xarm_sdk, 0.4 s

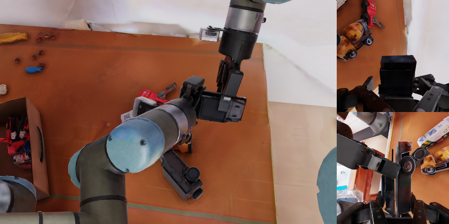R 379 -97 271, -61 21 -77, 79 6 -61, 50. L 376 -41 269, 68 -35 -64, 61 -23 76, 88. Camera -7 -16 856, 52 7 -85, 4 -100 -5
right.set_servo_cartesian([379.5, -97.1, 270.7, -141.6, -11.6, 85.2])
right.set_gripper_position(484)
left.set_servo_cartesian([376.2, -41.3, 269.3, 130.2, 3.3, 65.6])
left.set_gripper_position(850)

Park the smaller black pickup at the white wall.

right.set_servo_cartesian([379.6, -97.1, 270.7, -141.7, -11.7, 85.2])
right.set_gripper_position(91)
left.set_servo_cartesian([379.1, -43.3, 266.9, 130.2, 3.4, 65.6])
